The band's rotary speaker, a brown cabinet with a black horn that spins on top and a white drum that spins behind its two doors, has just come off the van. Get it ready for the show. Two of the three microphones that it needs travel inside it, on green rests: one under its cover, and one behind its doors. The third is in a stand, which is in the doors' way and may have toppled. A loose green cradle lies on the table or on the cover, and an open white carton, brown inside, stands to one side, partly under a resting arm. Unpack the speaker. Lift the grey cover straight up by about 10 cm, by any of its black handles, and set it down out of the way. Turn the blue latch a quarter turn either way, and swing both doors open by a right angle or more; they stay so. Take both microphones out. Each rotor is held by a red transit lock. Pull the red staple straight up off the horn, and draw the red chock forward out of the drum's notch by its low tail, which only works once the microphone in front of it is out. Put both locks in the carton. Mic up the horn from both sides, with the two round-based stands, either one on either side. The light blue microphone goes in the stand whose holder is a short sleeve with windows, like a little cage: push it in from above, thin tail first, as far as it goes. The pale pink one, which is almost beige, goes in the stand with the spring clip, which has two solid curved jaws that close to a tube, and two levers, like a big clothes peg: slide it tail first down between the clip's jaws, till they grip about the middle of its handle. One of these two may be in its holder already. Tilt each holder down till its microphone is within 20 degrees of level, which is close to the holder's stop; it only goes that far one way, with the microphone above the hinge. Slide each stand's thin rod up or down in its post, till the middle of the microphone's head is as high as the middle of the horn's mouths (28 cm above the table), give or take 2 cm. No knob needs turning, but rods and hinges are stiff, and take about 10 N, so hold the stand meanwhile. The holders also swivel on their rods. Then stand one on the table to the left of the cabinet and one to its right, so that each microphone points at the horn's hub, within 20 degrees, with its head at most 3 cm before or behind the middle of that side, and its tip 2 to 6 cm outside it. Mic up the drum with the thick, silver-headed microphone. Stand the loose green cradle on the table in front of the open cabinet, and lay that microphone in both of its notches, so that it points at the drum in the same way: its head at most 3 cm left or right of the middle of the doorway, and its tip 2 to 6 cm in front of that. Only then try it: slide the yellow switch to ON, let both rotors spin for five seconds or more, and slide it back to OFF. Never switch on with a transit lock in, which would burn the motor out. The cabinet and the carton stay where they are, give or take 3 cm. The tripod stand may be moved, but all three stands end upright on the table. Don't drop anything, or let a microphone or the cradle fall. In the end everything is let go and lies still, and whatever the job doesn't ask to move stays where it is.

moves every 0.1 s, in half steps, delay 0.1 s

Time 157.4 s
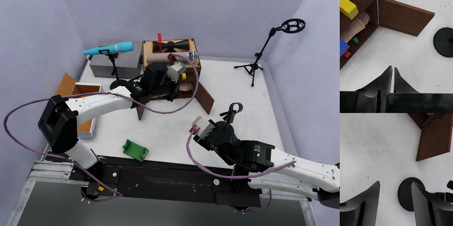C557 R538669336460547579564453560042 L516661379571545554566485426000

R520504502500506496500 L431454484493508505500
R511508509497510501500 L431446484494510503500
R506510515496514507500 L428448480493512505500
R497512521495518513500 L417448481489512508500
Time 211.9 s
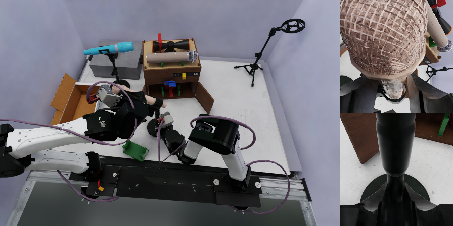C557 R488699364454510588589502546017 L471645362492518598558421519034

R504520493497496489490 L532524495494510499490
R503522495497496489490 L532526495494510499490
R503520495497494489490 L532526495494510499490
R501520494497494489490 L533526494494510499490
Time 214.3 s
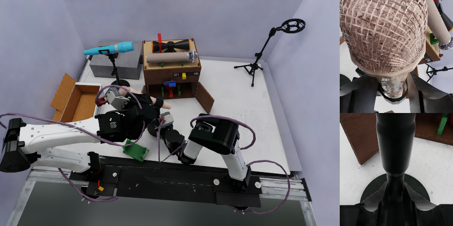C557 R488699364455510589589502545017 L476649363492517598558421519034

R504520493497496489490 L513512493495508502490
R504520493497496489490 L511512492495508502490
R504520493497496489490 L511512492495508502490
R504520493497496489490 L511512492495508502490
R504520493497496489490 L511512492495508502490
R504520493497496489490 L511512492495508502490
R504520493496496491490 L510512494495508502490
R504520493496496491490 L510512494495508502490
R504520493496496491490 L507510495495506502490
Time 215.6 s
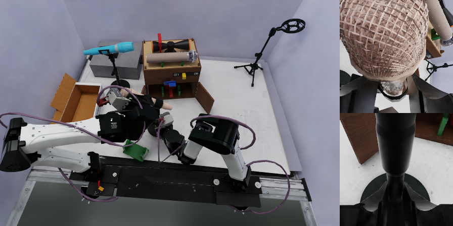C557 R488699364455510588589501546017 L478650363494519598558420519034

R503520495496496491490 L504502497
R503520495496496491490 L504502497
R503520495496496491490 L505504498
R503520495495496493490 L507506499
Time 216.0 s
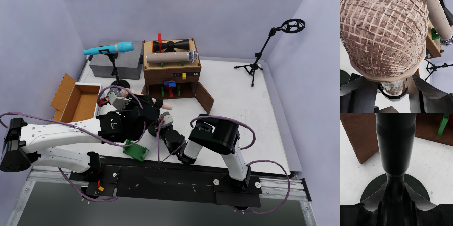C557 R488699364454510588589501546017 L478650363494519598557420519034

R503518495495496493490 L512508500
R504518493495496493490 L512508500
R502518492495496493490 L510506499
R502518492497496494490 L507502499
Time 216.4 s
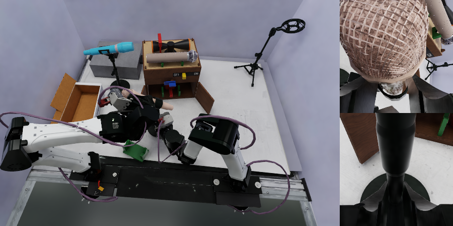C557 R488699364454510588589500546017 L479651363494519598557420519034

R502508497496498495490 L499500497502504492490
R500500500497500498490 L493500496504504484490
L486500492508504470490
R501500498 L483496493507502463490
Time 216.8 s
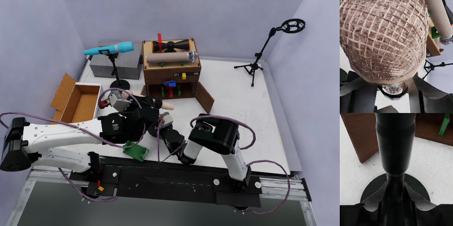C557 R488699364453511588588500547017 L479653363496519598553417518034

R500498500495502504490 L483496493508502457490
R500498500494502506490 L480496495510500453490
R502498501494502506490 L477500496510498450490
R502498501494504506490 L476502498511498451490
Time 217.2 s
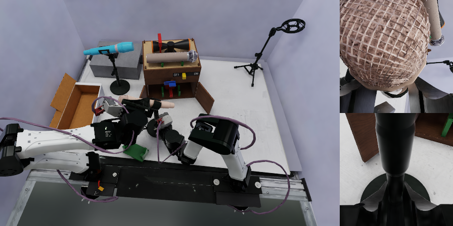C557 R487699363452511587587499549017 L477654361502516599536408514034

R503498502494504506490 L474506501509496452490
R503500502494504506490 L475508504510494450490
R503500502494504506490 L475512504509494452490
R503500502493504505490 L476516505509494452490
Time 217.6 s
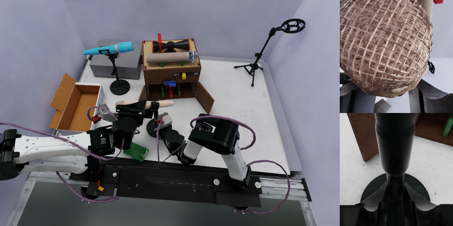C557 R487699363451511587587499549017 L474657360505511599516402510034

R503500502493504505490 L475516507509494452490
R505500503493504505490 L475514507508494454490
R503498502494504506490 L480510507506496464490
R503496502494504506490 L483510506505496471490
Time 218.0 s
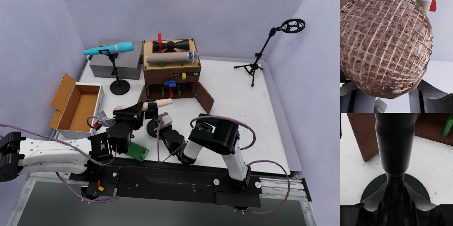C557 R487700363451511587587499549017 L472660359507506600495400506034

R503496502494504506490 L483510506503494474490
R503498502494504506490 L482514508503494474490
R503498502494504506490 L482512508503494479490
R503498502494504506490 L484512507501494487490
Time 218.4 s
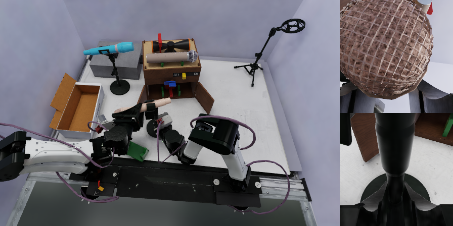C557 R487700363451511587587499549017 L471661359508503600484401504034

R503498502494504506490 L484512507499494493490
R504500500494504506490 L484512507499494497490
R504500500494504506490 L484512507499494497490
R506500501495504504490 L484512507499494497490
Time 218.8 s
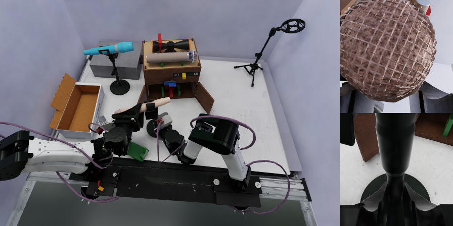C557 R487700363451511587587499549017 L471662359508502600482402503034

R504500500494504506490 L484512507497494496490
R506500501494504506490 L484512507497494496490
R504500500494504506490 L483512509497494496490
R504500500494504506490 L483512509497494496490
R504500500494504506490 L484514507497494496490
R506500501494504506490 L484512507497494496490
R504500500494504506490 L484512507497494496490
R506500501495504504490 L484512507497494496490
R506500501495504504490 L484512507497494496490
R504500500494504506490 L484512507497494496490
R504500500494504506490 L483512509497494496490
R506500501494504506490 L484512507497494496490
R506500501494504506490 L484512507497494496490
R506500501495504504490 L486512508495494509490
R506500501494504506490 L486510508494494519490
R506500501495504504490 L488500509493494528490
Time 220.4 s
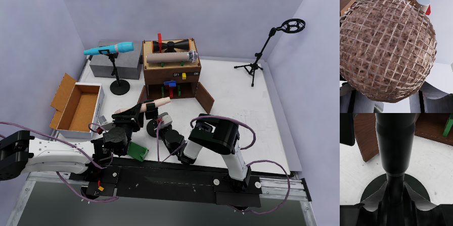C557 R487700363451511587587499549017 L471662359509502600482402503034

R504500500494504506490 L490490510492492535490
R504500500495504504490 L489484512494490540490
R504500500495504504490 L490478513494490543490
R504500500494504503490 L487478511496490544490
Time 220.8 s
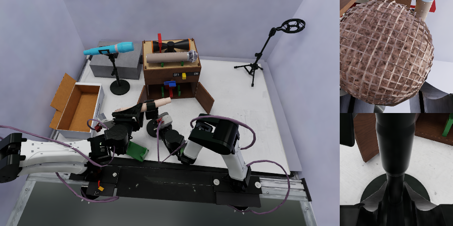C557 R487700363452511587587500549017 L472661359509506599492401507034

R504500500494504503490 L487476511496490544490
R506498501497504501490 L482480511497490533490
R505496503498504499490 L481482510499490522490
R505496503 L481486510501490514490
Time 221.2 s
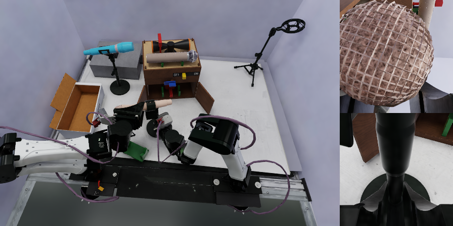C557 R487700363452511587587500548017 L473659359508510599507401510034

R505498503 L481486510503490511490
R505496503 L481484510502490508490
R505496503 L481484510502490508490
R505494503 L481484510502490508514
R505494503 L481484510502490508511
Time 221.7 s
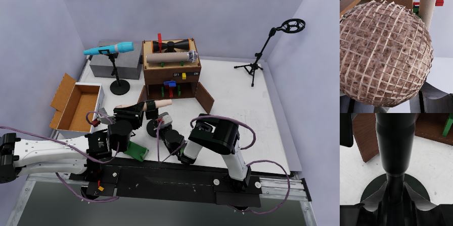C557 R487700363452511587587500548017 L473659359508510599508401510034

R505494503 L481484510502490508510
R505496503 L481478510505488503500
R505494503 L483476509505488498500
R505494503 L483482509505488496500
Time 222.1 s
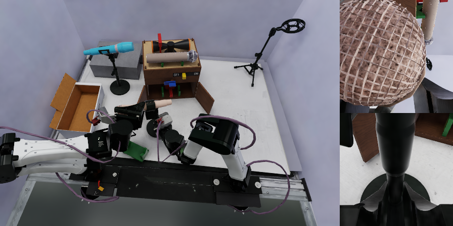C557 R487700363452511587587500549017 L473660359509512599514402511044

R505494503 L484482507505490496521
R505494503 L484482507505490496521
R505494503 L486482508505490496516
R505494503 L486484508504490493500
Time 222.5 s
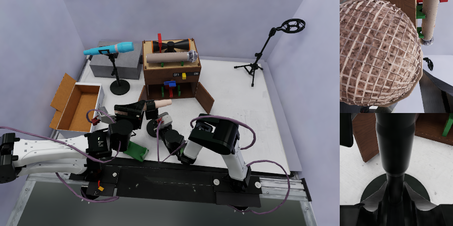C557 R487700363452511587587500549017 L473660359509512599515402511064

R505494503 L486484508504490493500
R505494503 L486482508504490493500
R505494503 L486482508504490493500
R507494504 L486482508504490493500
R507494504 L486482508504490493500
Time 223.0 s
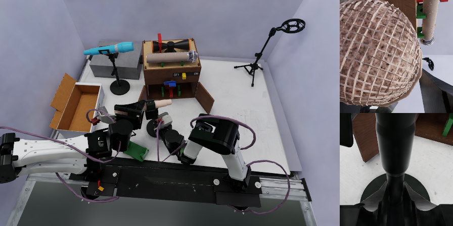C557 R487700363452511587587500549017 L473660359509512599516402511065

R507494504 L485482487504494493500
R506496501 L484480468504500493500
R506496501 L483476445502508501500
R506496501 L484478431501516510500
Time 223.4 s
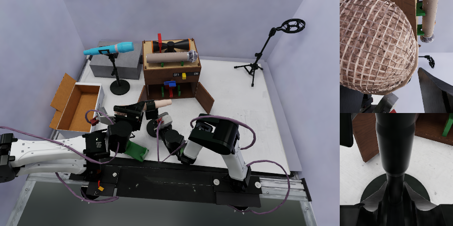C557 R487700363452511587587500549017 L473659356512512599517402510065

R505496503 L482484451499514527500
R507496504 L482492474498510540500
R507496504 L482500495499508550500
R505496503 L489500499499512555500
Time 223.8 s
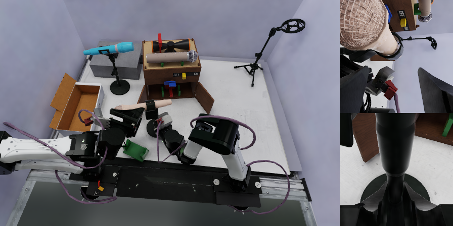C557 R487700363452511587587500549017 L473654347524514596526404508065

R506496501 L495502497498516556500
R506496501 L499500497498518556500
R505496503 L502500497498520556500
R507496504 L504502497498522556500
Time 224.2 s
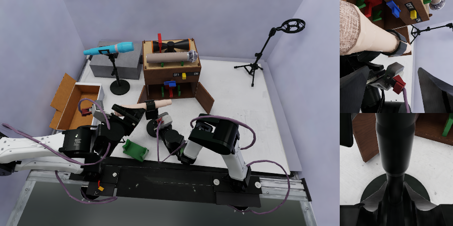C557 R487700363452511587587500549017 L473652346528521594550413505065

R507496504 L502502497499524555500
R506496501 L504498497497526554500
R506496501 L505498496498528552500
R506496501 L505496496498528552500
